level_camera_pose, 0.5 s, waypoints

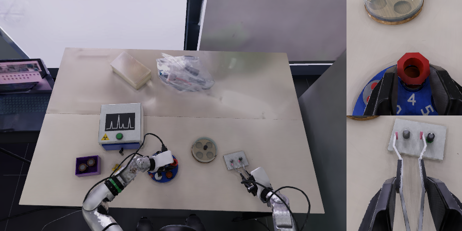R 299 929 174, -31 71 63, 90 1 44, 31. L 4 946 238, 76 62 21, 26 0 -96, 30. Camera 985, 0 90 43, 100 0 0
R575732293469571563590501544031 L501736309576562521526500404030

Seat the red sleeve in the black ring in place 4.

R575732293469571563590501543028 L500735309567572518528499404000
